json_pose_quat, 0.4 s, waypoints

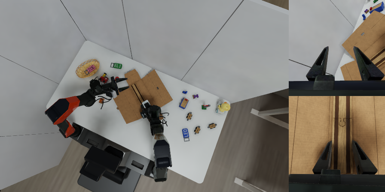R 368 -68 17, 43 60 -67, 80 -60 -2, 41. L 427 80 187, 65 -76 -8, -55 -40 -73, 52. Camera 224 -130 1103, 19 8 -98, 41 -91 0
{"right": {"position": [0.368, -0.068, 0.017], "rotation": [0.188, -0.819, -0.407, -0.358], "gripper": 0.041}, "left": {"position": [0.427, 0.080, 0.187], "rotation": [0.011, 0.488, -0.550, 0.678], "gripper": 0.052}}

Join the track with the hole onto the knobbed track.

{"right": {"position": [0.367, -0.072, 0.014], "rotation": [0.193, -0.817, -0.401, -0.366], "gripper": 0.056}, "left": {"gripper": 0.053}}
